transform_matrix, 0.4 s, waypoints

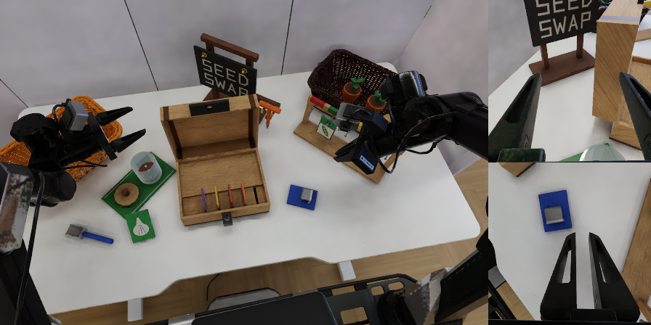R 323 -258 175, 27 47 -84, 82 -57 -6, 14. L 483 180 190, 39 -92 -6, -92 -39 0, 70. Camera 45 7 757, 46 -9 -89, -18 -98 0
right matrix: 0.510 0.818 0.266 0.323 0.676 -0.572 0.465 -0.258 0.533 -0.057 -0.844 0.175; gripper: 0.014
left matrix: 0.024 -0.920 0.392 0.483 -0.053 -0.392 -0.918 0.180 0.998 0.001 -0.058 0.190; gripper: 0.070

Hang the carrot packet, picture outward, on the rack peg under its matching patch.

right matrix: 0.174 0.977 0.126 0.310 0.613 -0.208 0.762 -0.145 0.770 -0.055 -0.635 0.130
left gripper: 0.071
